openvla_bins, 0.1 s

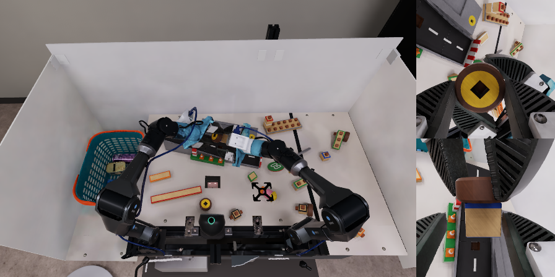R 59 11 937, -71 -13 69, 27 -96 10, 62. L 30 -7 906, 73 9 68, 58 -61 -54, 51. Camera 1006, -2 -56 -83

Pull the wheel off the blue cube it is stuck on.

128 128 128 128 128 128 167 128 128 128 128 128 128 30
